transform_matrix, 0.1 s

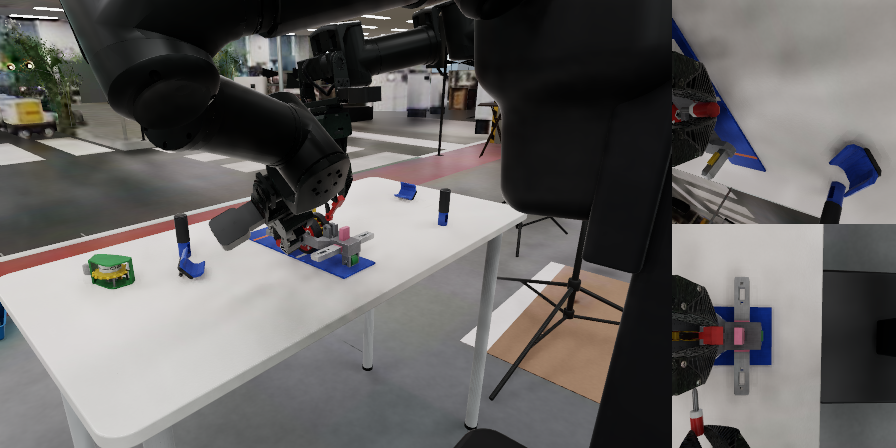R 379 10 147, -18 0 -98, -3 100 0, 18. L 405 137 80, 62 -41 -67, 75 5 66, 14. Camera -232 644 403, 65 -68 -34, -72 -70 0
right matrix: -0.984 -0.026 -0.177 0.379 -0.026 1.000 -0.005 0.010 0.177 0.000 -0.984 0.147; gripper: 0.018
left matrix: 0.235 0.752 0.616 0.405 0.912 0.048 -0.406 0.137 -0.335 0.658 -0.675 0.080; gripper: 0.014

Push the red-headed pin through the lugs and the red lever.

right matrix: -0.984 -0.027 -0.177 0.379 -0.026 1.000 -0.005 0.010 0.177 0.000 -0.984 0.147; gripper: 0.000
left matrix: 0.296 0.729 0.617 0.397 0.893 0.018 -0.450 0.117 -0.339 0.684 -0.646 0.081; gripper: 0.000
